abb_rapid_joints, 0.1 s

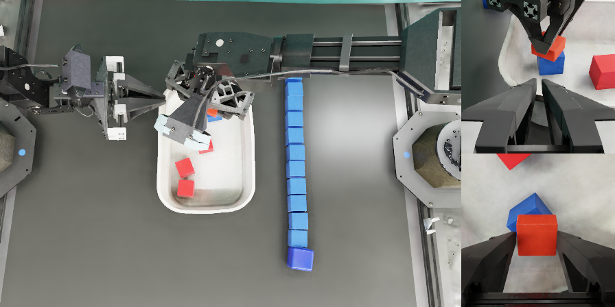R joints -11 31 -11 0 68 -78, 93 15 58, 1 1 -100, 38 92 1, 29. L joints 27 15 69 22 -70 -3, 97 118 75, 10 -97 -24, -99 -11 1, 0. Camera -137 -4 677, 21 -3 -98, 1 -100 4
T_ROB_R: MoveAbsJ [-11.0,31.4,-10.7,-0.4,68.2,-78.0], vmax, fine, tool0;
T_ROB_R: g_MoveTo 28.9;
T_ROB_L: MoveAbsJ [27.2,14.6,68.9,22.3,-70.4,-3.4], vmax, fine, tool0;
T_ROB_L: g_MoveTo 0.0;

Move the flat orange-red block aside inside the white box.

T_ROB_R: MoveAbsJ [-10.1,29.8,-11.4,-0.5,71.5,-70.2], vmax, fine, tool0;
T_ROB_R: g_MoveTo 17.2;
T_ROB_L: MoveAbsJ [27.1,15.1,68.8,22.9,-69.6,-3.4], vmax, fine, tool0;
